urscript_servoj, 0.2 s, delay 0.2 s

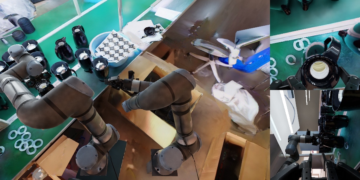R joints -56 -123 -121 65 138 90, 443 159 267, 14 99 0, 0 0 -100, 27. L joints -39 -105 -92 -75 94 7, 451 603 192, -7 2 -100, 69 -73 -6, 88. Camera -100 -11 1082, 51 -2 -86, 1 -100 2
servoj([-0.9723, -2.1478, -2.1167, 1.1260, 2.4015, 1.5669]) # right
rq_move(177) # right
servoj([-0.6786, -1.8320, -1.6032, -1.3054, 1.6405, 0.1293]) # left
rq_move(0) # left

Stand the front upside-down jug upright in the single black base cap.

rq_move(178) # right
servoj([-0.6837, -1.8085, -1.5008, -1.4313, 1.6409, 0.1248]) # left
